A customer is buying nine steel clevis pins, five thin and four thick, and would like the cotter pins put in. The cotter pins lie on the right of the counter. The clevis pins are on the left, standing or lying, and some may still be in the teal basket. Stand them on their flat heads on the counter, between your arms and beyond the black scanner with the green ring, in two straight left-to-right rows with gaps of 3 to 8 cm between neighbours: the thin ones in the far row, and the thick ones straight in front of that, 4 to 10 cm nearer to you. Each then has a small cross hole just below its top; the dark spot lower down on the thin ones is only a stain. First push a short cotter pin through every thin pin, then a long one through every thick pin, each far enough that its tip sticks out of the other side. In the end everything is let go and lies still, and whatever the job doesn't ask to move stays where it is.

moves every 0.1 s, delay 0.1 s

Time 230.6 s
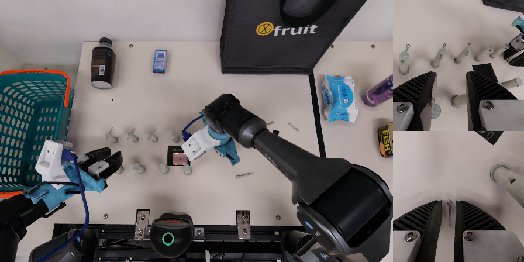C573 R516671287503600495448506585015 L449645279551558563586459469032

R500503500
R500503500
R500503500
R500503500
R500503500
R500503500500500500491
R500503500500500500491
R500503500500500500495
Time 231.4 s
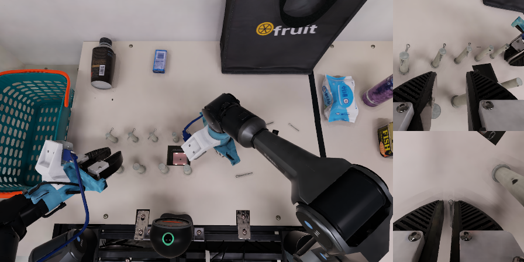C573 R517671287504600495448507585008 L449645279551558563586459469032

R500503501
R500503501
R500503501
R499493501
R499482501501502500500
R497476503503508502500
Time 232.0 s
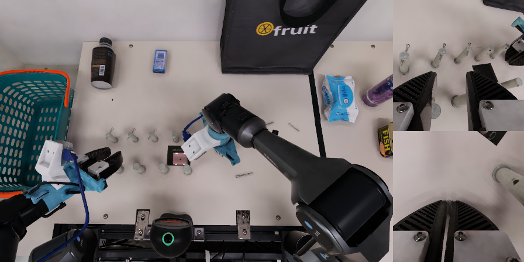C573 R516670287504600495448507585005 L449645279551558563586459469032

R496471505505515503500
R495471506506520504500
R495473506506523504500
R495476506505524504500
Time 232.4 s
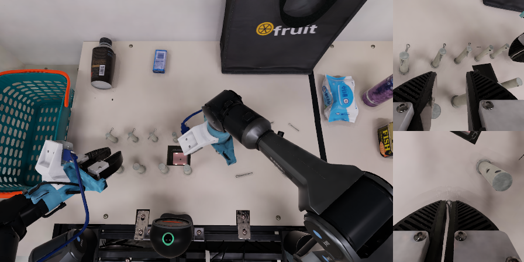C573 R514665288501600499463501593005 L449645279551558563586459469032

R495478506504524504500
R495479506504524505500
R496480506503525505500
R495480506503525505500
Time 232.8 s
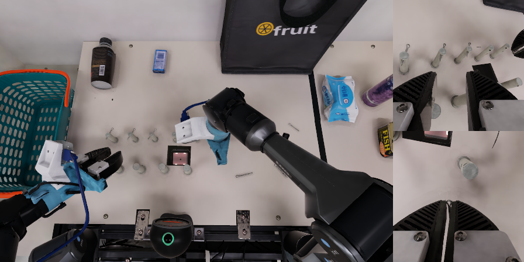C573 R512660289498600503489497599005 L449645279551558563586459469032

R494480506503525505500
R494481506502525505500
R494481506502525505500
R494482505502525505500
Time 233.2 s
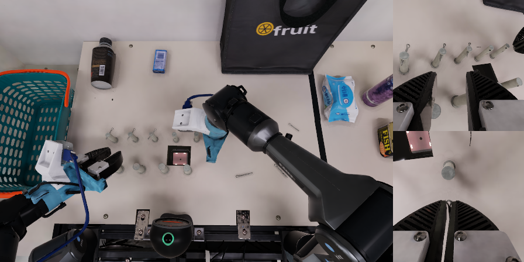C573 R510657291495600506517495598005 L449645279551558563586459469032

R494482505502525505500
R494483505501525506500
R494483506501524506500
R494484506501524506500
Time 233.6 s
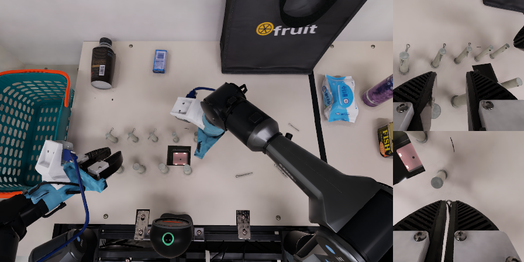C573 R508655293493599509544495590005 L449645279551558563586459469032

R494484505500525506500
R493484505500525506500
R493485505500525506500
R493486505499525506500
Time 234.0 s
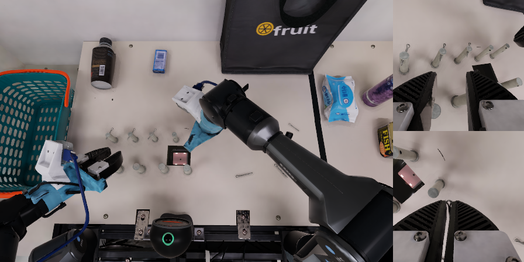C573 R505652294491599511567498574005 L449645279551558563586459469032

R493488504499524506500
R493489504499524506500
R492491504498524505500
R492491505498525506500
